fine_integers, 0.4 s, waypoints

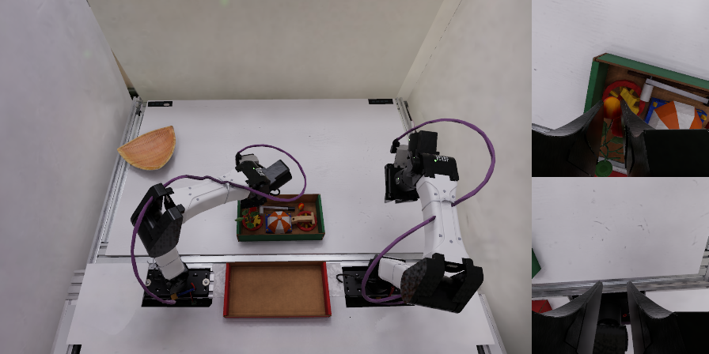R 207 -341 157, 34 -3 -94, -7 -100 0, 29. L 237 89 82, 47 25 -85, 27 -95 -13, 20. Camera -181 18 937, 51 1 -86, 0 -100 -1
20726,-34143,15665,30797,-1084,5351,2906,23682,8893,8180,-28208,-3392,-7687,1973

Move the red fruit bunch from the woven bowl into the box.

20732,-34155,15675,30786,-1092,5376,2970,24749,7699,9309,-28635,-3921,-8588,1308
